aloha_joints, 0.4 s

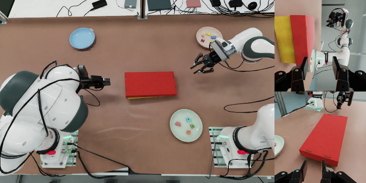R joints 100 -78 -102 -136 -27 125 -90, 396 -308 149, -36 80 -49, 91 41 0, 33. L joints 93 -46 -112 -160 -125 61 67, 323 213 152, 7 -99 -12, 1 -12 99, 49. Camera -12 26 938, 33 2 -94, -1 -100 -2
[1.627, -0.806, -1.948, -2.793, -2.178, 1.060, 1.172, 0.56, 1.743, -1.370, -1.778, -2.377, -0.468, 2.187, -1.579, 0.38]

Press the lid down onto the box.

[1.634, -0.809, -1.951, -2.786, -2.177, 1.060, 1.172, 0.56, 1.746, -1.304, -1.896, -2.555, -0.620, 2.520, -1.426, 0.00]
